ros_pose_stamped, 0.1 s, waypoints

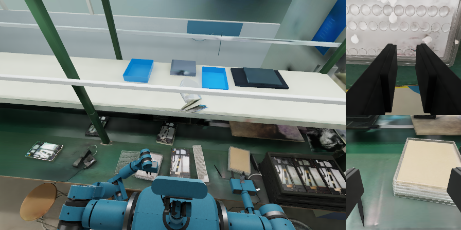R 387 -429 140, 94 -2 -34, -2 -100 2, 72. L 355 208 89, 0 1 -100, -10 -100 -1, 15. Camera -111 16 1252, 67 4 -74, 8 -100 2
right_pose: {position: {x: 0.3871, y: -0.4292, z: 0.1403}, orientation: {x: 0.817, y: -0.001, z: 0.576, w: 0.013}}
right_gripper: {position: 0.0720}
left_pose: {position: {x: 0.3550, y: 0.2082, z: 0.0890}, orientation: {x: -0.999, y: 0.050, z: 0.002, w: 0.003}}
left_gripper: {position: 0.0155}

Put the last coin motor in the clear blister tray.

right_pose: {position: {x: 0.3871, y: -0.4291, z: 0.1403}, orientation: {x: 0.817, y: 0.000, z: 0.576, w: 0.013}}
left_pose: {position: {x: 0.3489, y: 0.1831, z: 0.0826}, orientation: {x: -0.998, y: 0.064, z: 0.002, w: 0.003}}
left_gripper: {position: 0.0157}
